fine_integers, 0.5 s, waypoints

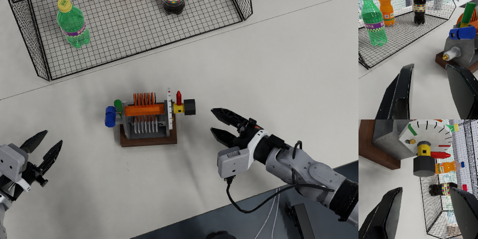R 327 -93 130, 69 64 -32, 46 -4 89, 49. L 347 231 125, 72 -66 -20, -68 -74 0, 33. Camera 87 22 917, 31 -5 -95, -17 -99 0
32710,-9256,13033,13034,19615,16342,4863,34686,23061,12529,19840,-7729,16207,3306

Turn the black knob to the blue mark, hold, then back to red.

32271,-9568,13161,13123,19615,16418,4880,34699,23041,12511,19831,-7734,16208,3276
